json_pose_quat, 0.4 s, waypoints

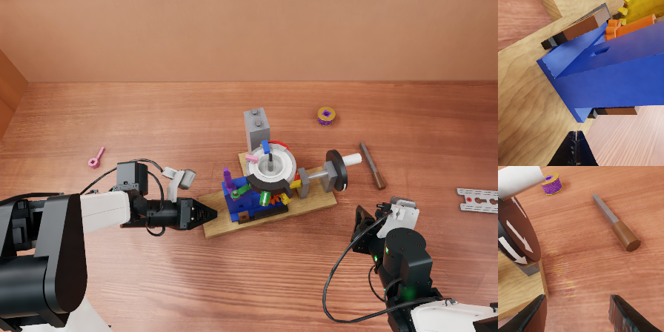R 327 -190 74, 90 7 -44, -5 -96 -27, 41. L 326 152 50, 23 -83 -51, -33 -56 76, 0. Camera 54 8 754, 49 8 -87, 5 -100 -6
{"right": {"position": [0.327, -0.190, 0.074], "rotation": [0.102, -0.843, 0.094, -0.520], "gripper": 0.041}, "left": {"position": [0.326, 0.152, 0.050], "rotation": [0.459, 0.864, -0.096, 0.183], "gripper": 0.000}}

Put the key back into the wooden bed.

{"right": {"position": [0.354, -0.224, 0.064], "rotation": [0.083, -0.865, -0.039, -0.494]}, "left": {"position": [0.334, 0.159, 0.058], "rotation": [0.456, 0.861, -0.101, 0.203]}}
